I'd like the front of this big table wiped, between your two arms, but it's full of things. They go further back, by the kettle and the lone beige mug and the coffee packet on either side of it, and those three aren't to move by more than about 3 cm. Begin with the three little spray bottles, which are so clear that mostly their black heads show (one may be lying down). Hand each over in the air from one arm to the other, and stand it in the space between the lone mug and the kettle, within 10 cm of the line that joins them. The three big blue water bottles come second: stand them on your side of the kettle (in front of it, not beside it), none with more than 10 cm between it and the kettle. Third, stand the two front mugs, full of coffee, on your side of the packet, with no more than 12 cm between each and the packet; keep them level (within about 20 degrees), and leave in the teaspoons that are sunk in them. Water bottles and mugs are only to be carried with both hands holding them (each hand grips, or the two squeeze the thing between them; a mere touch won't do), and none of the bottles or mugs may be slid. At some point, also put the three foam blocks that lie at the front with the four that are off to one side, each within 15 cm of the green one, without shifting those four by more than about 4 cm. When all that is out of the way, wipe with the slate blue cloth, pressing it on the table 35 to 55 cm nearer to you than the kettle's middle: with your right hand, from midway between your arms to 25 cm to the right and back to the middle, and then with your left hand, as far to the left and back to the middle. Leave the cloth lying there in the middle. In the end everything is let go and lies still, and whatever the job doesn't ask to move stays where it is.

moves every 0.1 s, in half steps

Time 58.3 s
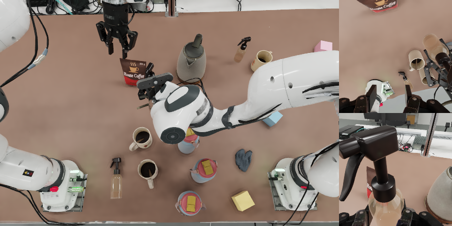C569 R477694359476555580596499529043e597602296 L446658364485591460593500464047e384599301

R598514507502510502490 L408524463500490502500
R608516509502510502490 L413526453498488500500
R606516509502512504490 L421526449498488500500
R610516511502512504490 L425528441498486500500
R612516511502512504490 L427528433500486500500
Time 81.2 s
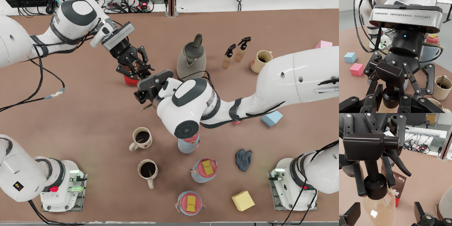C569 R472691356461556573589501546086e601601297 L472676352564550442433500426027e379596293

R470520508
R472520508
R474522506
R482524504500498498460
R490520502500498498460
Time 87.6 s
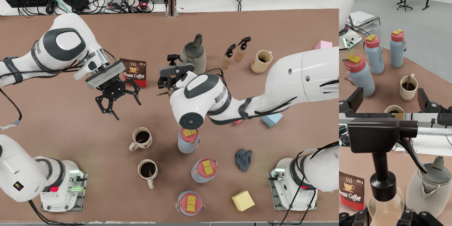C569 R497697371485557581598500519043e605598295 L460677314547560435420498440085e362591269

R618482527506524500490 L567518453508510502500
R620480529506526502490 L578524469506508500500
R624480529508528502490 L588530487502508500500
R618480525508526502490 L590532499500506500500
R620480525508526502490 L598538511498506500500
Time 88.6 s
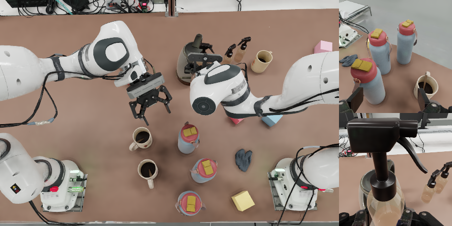C569 R529698385509556582599499490043e611594287 L486688313537567436414499449085e380593283

R612500521506524502490 L592538525498504498500
R614506521506526502490 L586538525498504498500
R608506521506524502490 L578534523
R608512521506524502490 L566528519500502498500
R606520521506524502490 L556524515
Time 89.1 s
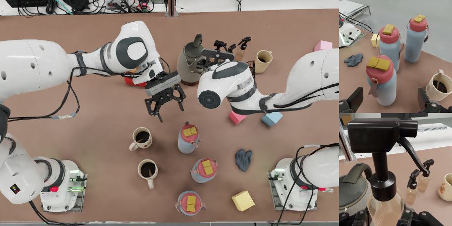C569 R545703390521556580597499476043e613594288 L497694318536567435413499451085e390597291

R598522519506522502490 L546520510
R594530519506522502490 L542518510500502498500
R590540523506520502490 L540520510
R582544523504518502490 L538520508
R580554527504516500490 L530520506
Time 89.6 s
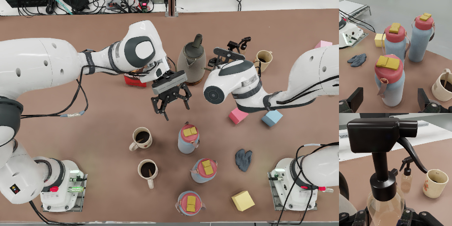C569 R560709394532556576592499462043e613595292 L502696320536567435412500452085e394600294

R578558531506516500490 L524516502
R572556529506514500490 L518512500
R570562529506514500490 L514510498
R568564531506514500490 L512508496
R562558531506512502490 L512508496
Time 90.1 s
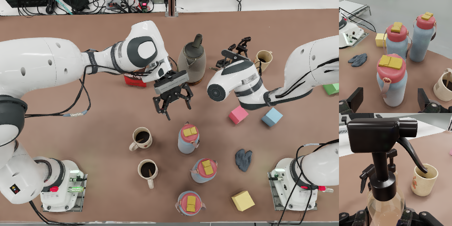C569 R573721397541556572587498452043e613598301 L504696320535567435412500452085e396601295

R558564531506512502490 L510508498
R554566533506510502490 L508506498
R542554530508508502490 L506504500
R530556526506504502490
R522558522506502500490
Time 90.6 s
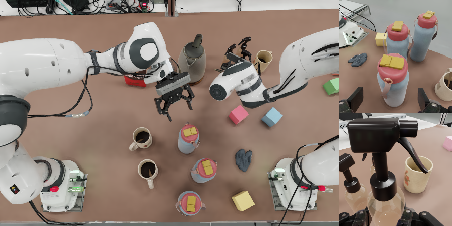C569 R581733400546556569584498445043e612603311 L505698320535567435412500452085e397601296

R514562520508500500490
R510564518508500500490
R506548514506498502490
R502540514506498502490
R502530514508496502490
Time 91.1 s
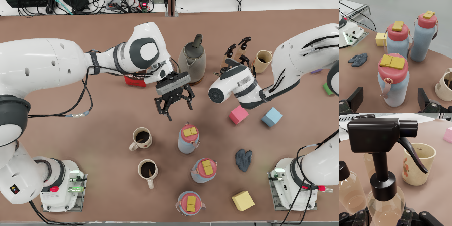C569 R582744401547557567583498444043e611609319 L505698320535567435412500452085e397601296

R502516514508496500490
R502514512508496500490
R500514512508496500490
R500510512510496500490
R502512510510496500490
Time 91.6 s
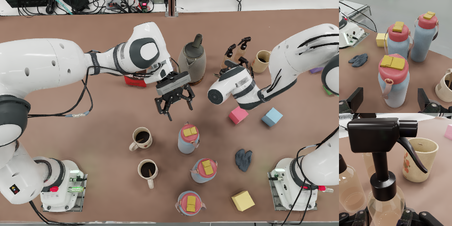C569 R582747401548557567582498443043e610611322 L505697320536567435412500452085e397601296

R502512510508496500490
R502514510508496500490
R502514512508494500490
R502518510508494500490
R502518508506496502490
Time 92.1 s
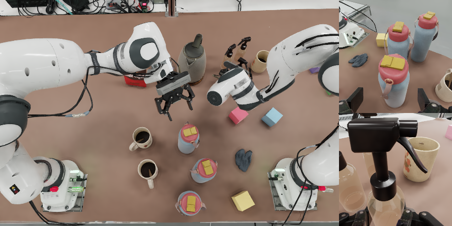C569 R582749402548555568583498444043e609613324 L505697320536567435412500452085e397601296

R502518506504496502490
R502518506504496502490
R502518506504496502490
R502518506504496502490
R504518506504496502490
R504518506504496502490
R504518502
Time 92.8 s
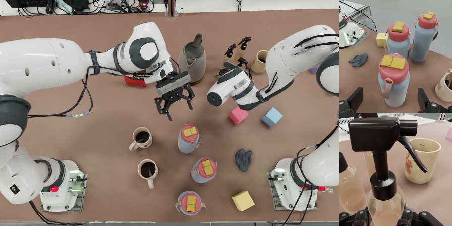C569 R582749403547553570583499444043e609613324 L505698320536567435412500452085e397601296

R502518498
R502518496
R502518496
R502508498500498502530
R502498502500500500530
